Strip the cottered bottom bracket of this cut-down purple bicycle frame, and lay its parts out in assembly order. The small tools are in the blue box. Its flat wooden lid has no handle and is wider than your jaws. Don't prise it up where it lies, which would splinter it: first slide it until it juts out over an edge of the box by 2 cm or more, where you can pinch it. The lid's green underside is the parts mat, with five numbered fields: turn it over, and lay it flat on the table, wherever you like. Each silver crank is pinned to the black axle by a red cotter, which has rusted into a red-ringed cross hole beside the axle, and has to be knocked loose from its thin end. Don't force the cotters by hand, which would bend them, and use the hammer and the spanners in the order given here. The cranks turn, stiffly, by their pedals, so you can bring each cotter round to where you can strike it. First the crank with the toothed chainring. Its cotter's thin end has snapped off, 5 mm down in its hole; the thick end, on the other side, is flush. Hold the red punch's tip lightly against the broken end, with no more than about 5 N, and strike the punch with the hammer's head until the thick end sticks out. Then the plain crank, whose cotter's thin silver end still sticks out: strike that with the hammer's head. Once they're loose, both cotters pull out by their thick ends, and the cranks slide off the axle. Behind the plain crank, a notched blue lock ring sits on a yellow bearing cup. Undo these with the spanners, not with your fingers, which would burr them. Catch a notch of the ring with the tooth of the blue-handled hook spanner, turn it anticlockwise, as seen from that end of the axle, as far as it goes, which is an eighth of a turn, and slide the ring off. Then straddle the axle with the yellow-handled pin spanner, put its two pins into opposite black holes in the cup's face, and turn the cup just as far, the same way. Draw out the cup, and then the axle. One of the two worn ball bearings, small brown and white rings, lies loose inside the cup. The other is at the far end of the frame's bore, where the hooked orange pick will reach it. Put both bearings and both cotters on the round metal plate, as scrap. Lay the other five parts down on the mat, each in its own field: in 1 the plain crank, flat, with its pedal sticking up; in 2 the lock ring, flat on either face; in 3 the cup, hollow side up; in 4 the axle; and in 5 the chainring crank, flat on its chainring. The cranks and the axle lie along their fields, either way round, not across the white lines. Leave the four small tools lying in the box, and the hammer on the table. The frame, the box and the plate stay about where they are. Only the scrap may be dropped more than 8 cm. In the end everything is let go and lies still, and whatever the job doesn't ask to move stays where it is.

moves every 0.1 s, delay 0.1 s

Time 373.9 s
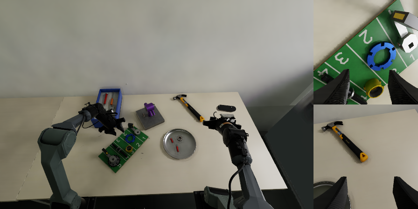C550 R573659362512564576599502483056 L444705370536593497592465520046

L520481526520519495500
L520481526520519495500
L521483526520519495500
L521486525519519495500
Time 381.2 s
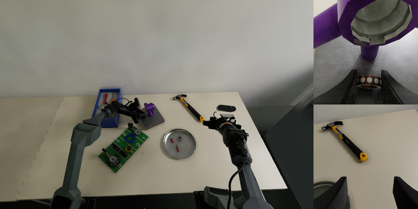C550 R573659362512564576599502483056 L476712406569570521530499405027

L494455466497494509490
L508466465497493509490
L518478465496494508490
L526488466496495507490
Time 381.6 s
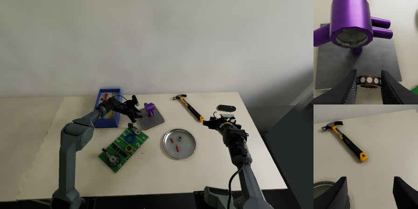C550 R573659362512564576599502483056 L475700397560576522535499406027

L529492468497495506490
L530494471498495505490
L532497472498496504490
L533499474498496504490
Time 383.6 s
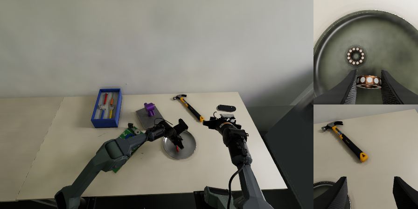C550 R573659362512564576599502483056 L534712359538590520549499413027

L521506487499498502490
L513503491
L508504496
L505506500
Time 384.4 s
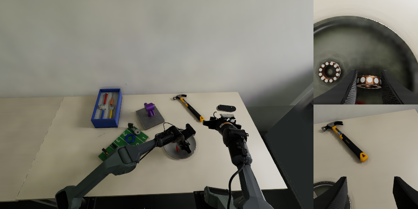C550 R573659362512564576599502483056 L541718356536591520550499414027

L503503501
L504504501
L502503500
hold
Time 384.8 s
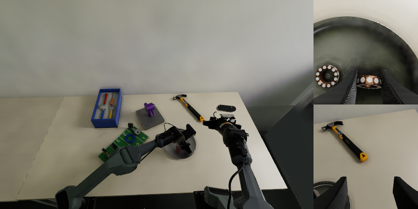C550 R573659362512564576599502483056 L542720357536591520550499414027

L501498499
L501497499
L500497499
L500497499
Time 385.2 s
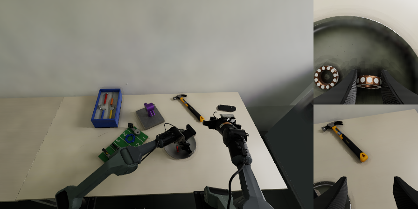C550 R573659362512564576599502483056 L542721357536591520551499414027

L500498499
L500498500
L501497500
L501497500
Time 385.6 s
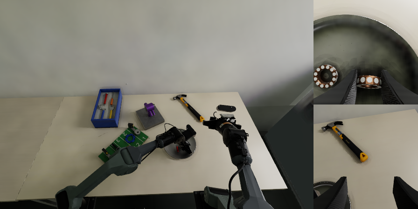C550 R573659362512564576599502483056 L542721356535591520551499414027

L501498500
hold
L500500500500500500518
L500500501500500500518
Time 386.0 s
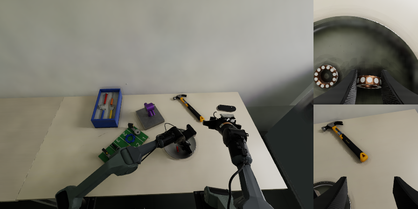C550 R573659362512564576599502483056 L542720356535591520551499414030

L500500500500500500512
hold
hold
hold
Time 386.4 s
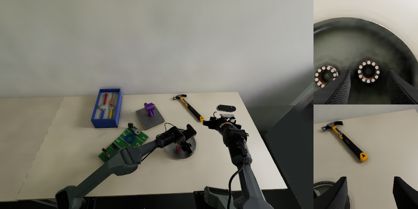C550 R573659362512564576599502483056 L542720357536591520551499414044

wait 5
L493484497
L486468493
L476464493501498498500
L471465496503495495500
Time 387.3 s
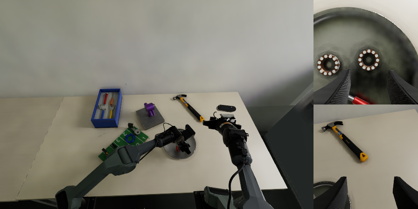C550 R573659362512564576599502483056 L538716354533593518551499414044

L466472499505493494500
L476483502504495495500
L475484502504495495500
L470482502503494495500
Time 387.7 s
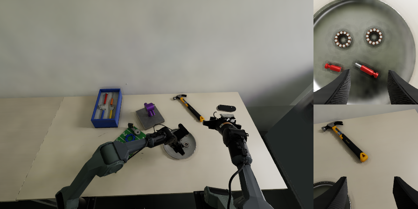C550 R573659362512564576599502483056 L528709351534591523554501416044

L463479500504493495500
L475482503503494495500
L475482502503494495500
L470482501503494495500
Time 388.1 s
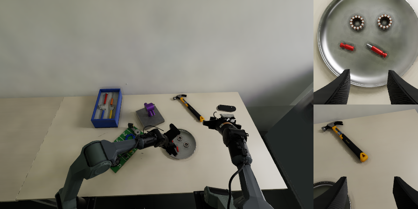C550 R573659362512564576599502483056 L518704349535590527559501419044

L463481499504493496500
L474484502503495496500
L475483501503495496500
L470482500503494495500
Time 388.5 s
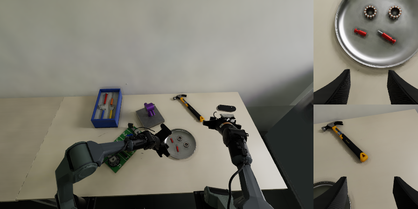C550 R573659362512564576599502483056 L507700347535588531563502423044

L463481498504493495500
L474485501503494496500
L474485500503494496500
L470483499503494496500
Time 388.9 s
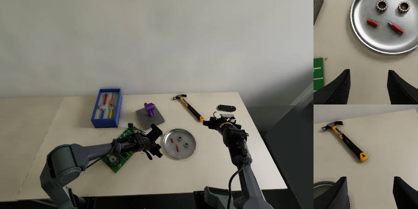C550 R573659362512564576599502483056 L496695344535586536568503427044

L463481497503493496500
L474485500503495496500
L473485500503495496500
L469484498503495496500
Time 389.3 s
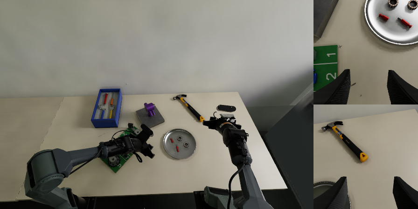C550 R573659362512564576599502483056 L487690342535585540572503431044

L463482497503493496500
L473486499502495497500
L472487498502495497500
L467486497502494497500
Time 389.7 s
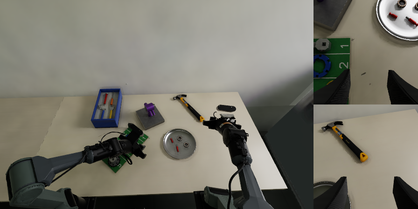C550 R573659362512564576599502483056 L476685341535582545576503435044

L460484495502493497500
L470489497502494498500
L470489496501494499500
L466488495501494499500
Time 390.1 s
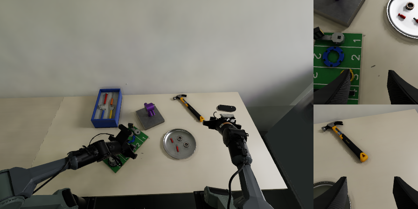C550 R573659362512564576599502483056 L466680338535580549580502440044

L459485494502493498500
L470490495501495499500
L470490494501495499500
L466488494501494498500
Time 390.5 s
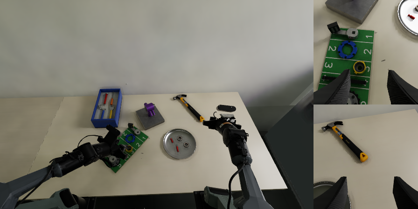C550 R573659362512564576599502483056 L456675337533578553583502445044

L462487493501494498500
L471491494500495499500
L476493494500496499500
L478493495500496499500
